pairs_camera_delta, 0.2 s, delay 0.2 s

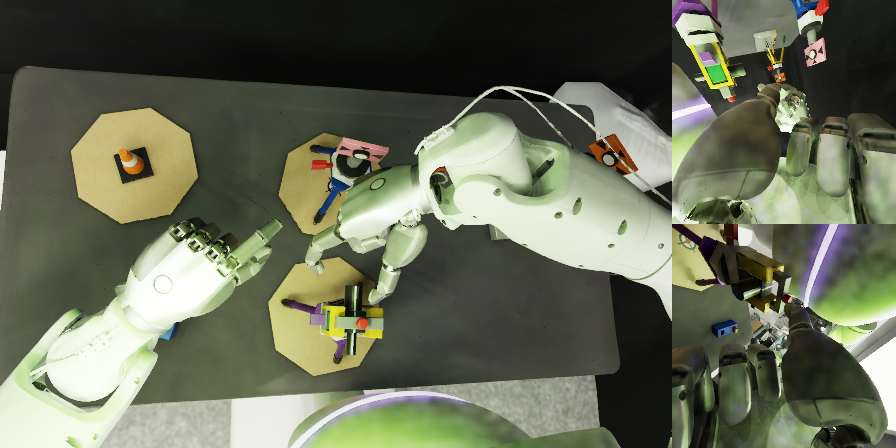R 20 69 580, -21 78 59, 85 44 -28, 68, tips -59 -50 202, -58 -131 201, -29 -73 101, -9 -77 96, 11 -85 87. L -85 19 552, 58 -42 70, 29 -69 -66, 30, tips -45 77 195, -45 114 195, -23 80 98, -2 81 92, 15 86 84. Camera 857, 19 -16 -97

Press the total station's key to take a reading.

R: position x=-3 y=+10 z=-8 rotation rx=+3.7 ry=+1.5 rz=-1.6 grip=+2 thumb thumb_x=+0 thumb_y=-1 thumb_z=+0 index index_x=+0 index_y=+1 index_z=+0 | L: position x=+0 y=+0 z=+0 rotation rx=-0.1 ry=+0.1 rz=+0.0 grip=+2 thumb thumb_x=+0 thumb_y=+1 thumb_z=+0 index index_x=+0 index_y=+0 index_z=+0 ring ring_x=+0 ring_y=+0 ring_z=+0
